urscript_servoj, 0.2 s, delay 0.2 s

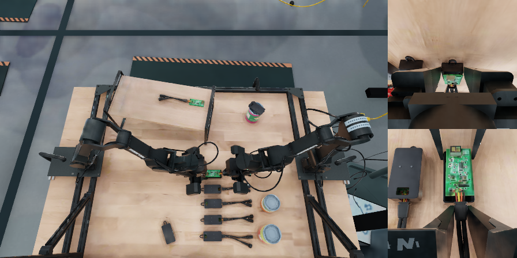R joints 8 94 31 10 6 6, -34 -108 30, 0 63 -78, 100 1 1, 12. L joints -5 118 56 18 -5 -6, -36 -21 16, 2 -71 -70, 100 4 -1, 35. Camera -301 31 1027, 42 0 -91, 1 -100 1
servoj([0.1474, 1.6341, 0.5487, 0.1810, 0.0981, 0.0966]) # right
rq_move(216) # right
servoj([-0.0805, 2.0559, 0.9724, 0.3063, -0.0934, -0.1086]) # left
rq_move(143) # left

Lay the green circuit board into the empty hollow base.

servoj([0.1514, 1.6489, 0.5332, 0.2100, 0.1045, 0.0974]) # right
rq_move(255) # right
servoj([-0.0790, 2.0586, 0.9720, 0.3012, -0.0941, -0.1080]) # left
rq_move(255) # left
